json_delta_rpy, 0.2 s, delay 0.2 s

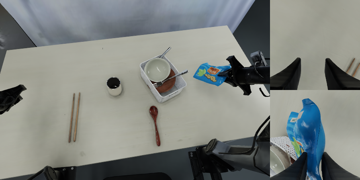R 283 -410 175, 53 25 -81, -67 -46 -58, 17. L 288 410 184, 48 10 -87, 49 -86 17, 30. Camera -8 -2 718, 46 -6 -89, -14 -99 0

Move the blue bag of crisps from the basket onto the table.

{"right": {"position": {"x": 4.4, "y": -34.7, "z": -41.7}, "rotation": {"roll": 2.8, "pitch": -3.4, "yaw": 1.7}, "grip": 0.04}}
